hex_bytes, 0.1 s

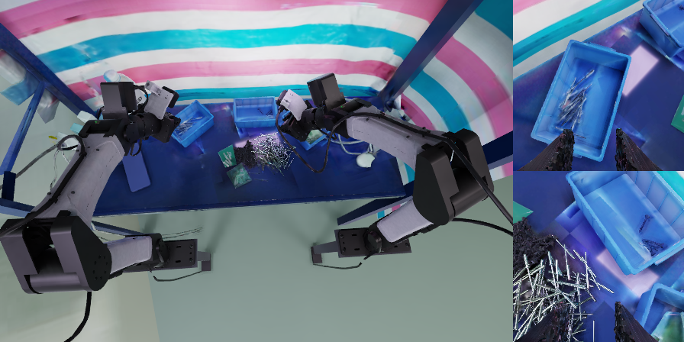R 84 697 386, -59 76 27, 48 6 88, 32. L -236 646 374, 31 76 57, 87 1 -49, 29. Camera 798, 0 95 32, 100 0 0

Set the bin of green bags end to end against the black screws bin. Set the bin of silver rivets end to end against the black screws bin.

7D88327F37A184184FA747ED80A8637C682C836B1F
